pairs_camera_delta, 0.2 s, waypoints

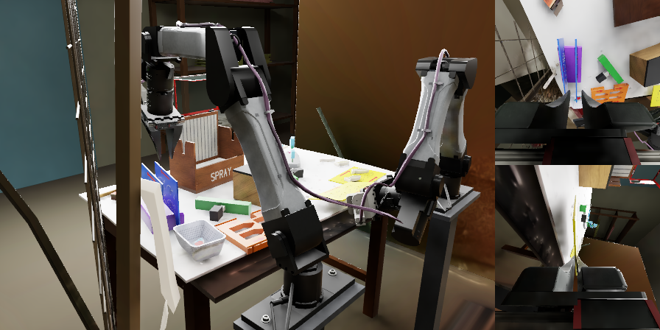R 290 67 1020, -61 2 80, -20 -97 -12, 3. L -191 -29 935, -12 85 52, 88 -15 45, 24. Camera 427, -1 -95 -31

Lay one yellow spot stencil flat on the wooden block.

R: position x=-4 y=-36 z=-14 rotation rx=-0.9 ry=-0.9 rz=+1.0 grip=-3 | L: position x=+0 y=+0 z=+0 rotation rx=+0.1 ry=+0.0 rz=+0.1 grip=+1
